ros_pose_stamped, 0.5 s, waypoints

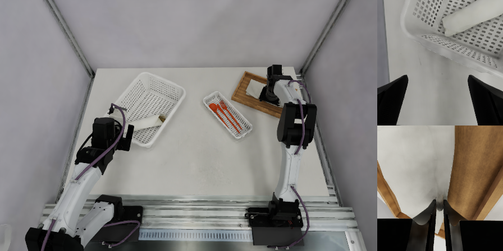R 555 -337 30, 31 -21 -93, -84 39 -37, 9. L 273 318 167, 75 14 -64, -7 -95 -30, 85. Camera -129 -3 983, 48 3 -87, 2 -100 -3
right_pose: {position: {x: 0.5549, y: -0.3373, z: 0.0300}, orientation: {x: -0.524, y: 0.830, z: -0.176, w: 0.076}}
right_gripper: {position: 0.0086}
left_pose: {position: {x: 0.2727, y: 0.3184, z: 0.1669}, orientation: {x: -0.901, y: 0.095, z: -0.405, w: 0.122}}
left_gripper: {position: 0.0848}

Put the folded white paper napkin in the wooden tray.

right_pose: {position: {x: 0.5628, y: -0.3288, z: 0.0401}, orientation: {x: -0.517, y: 0.830, z: -0.186, w: 0.099}}
right_gripper: {position: 0.0000}
left_pose: {position: {x: 0.2728, y: 0.3184, z: 0.1671}, orientation: {x: -0.901, y: 0.095, z: -0.405, w: 0.122}}
